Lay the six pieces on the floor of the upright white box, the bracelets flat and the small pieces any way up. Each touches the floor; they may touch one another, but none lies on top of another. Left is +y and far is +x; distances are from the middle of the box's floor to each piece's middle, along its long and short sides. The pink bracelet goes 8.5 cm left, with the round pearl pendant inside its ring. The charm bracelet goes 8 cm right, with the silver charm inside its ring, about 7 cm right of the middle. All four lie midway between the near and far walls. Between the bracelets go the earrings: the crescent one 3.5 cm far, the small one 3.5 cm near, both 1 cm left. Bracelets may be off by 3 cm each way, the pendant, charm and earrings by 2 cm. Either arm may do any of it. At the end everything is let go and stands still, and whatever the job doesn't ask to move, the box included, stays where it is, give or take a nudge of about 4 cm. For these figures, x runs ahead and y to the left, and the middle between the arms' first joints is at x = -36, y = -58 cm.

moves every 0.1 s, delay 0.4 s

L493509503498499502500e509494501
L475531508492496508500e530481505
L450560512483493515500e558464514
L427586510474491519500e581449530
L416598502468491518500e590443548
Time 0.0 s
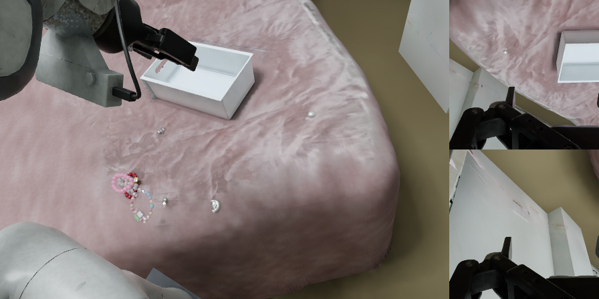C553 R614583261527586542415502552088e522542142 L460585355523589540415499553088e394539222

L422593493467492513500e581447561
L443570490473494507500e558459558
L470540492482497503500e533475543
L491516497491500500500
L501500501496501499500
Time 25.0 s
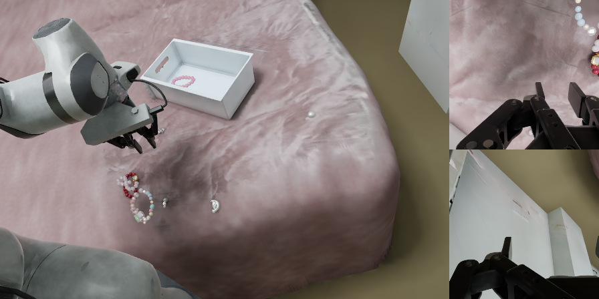C553 R614583261527586542415502552088e522542142 L412655367502600497404501472033e420514279

L489502485504486503500
L491498494504490503500
L491497497503493503500
L491496500503496503500
L490497501502497504500
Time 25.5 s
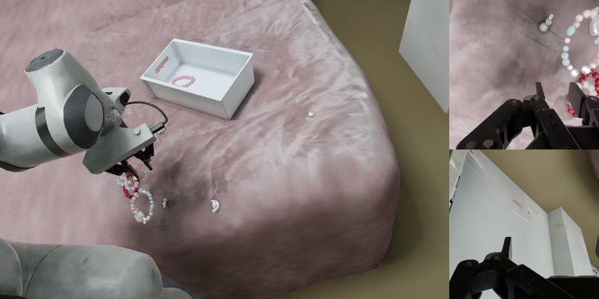C553 R614583261527586542415502552088e522542142 L409660354502600496412500452033e419514273

L490497501502497504500
L490497501502497504500
L490497502503497503500
L490497502503498503500
L490496504503498503500
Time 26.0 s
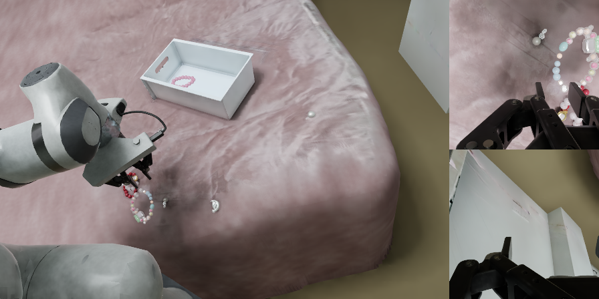C553 R614583261527586542415502552088e522542142 L408662348503600496415501447033e418514269

L490495507503498504500
L490494509503499504500
L491494511503499504500
L491494511503498504500
L492494511502498503500
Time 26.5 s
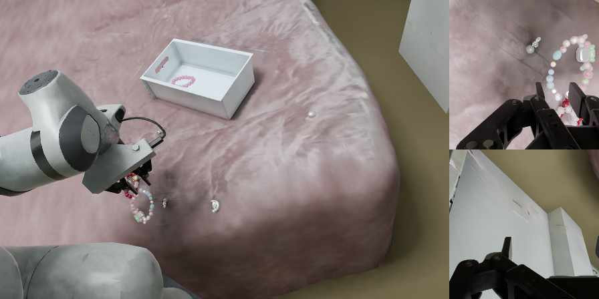C553 R614583261527586542415502552088e522542142 L408663345503600496416501445033e418514268

L493495509502499503500
L495496508
L496497506
L497498504
L498499502
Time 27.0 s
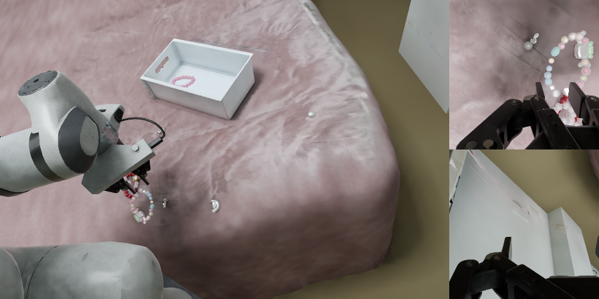C553 R614583261527586542415502552088e522542142 L406663346501600498417500445033e419514267

hold
hold
L500502499
L500502499
L500502499
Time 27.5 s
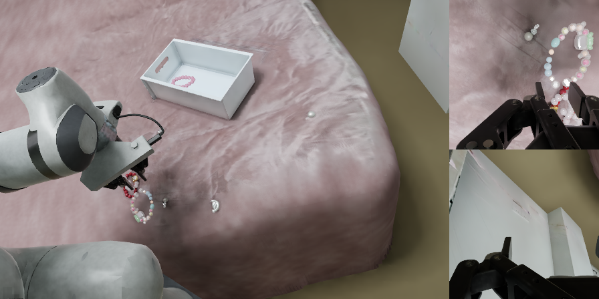C553 R614583261527586542415502552088e522542142 L405661348500600500417500444033e419514267

L500502499
hold
hold
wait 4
L503508497
L505519495500499500500
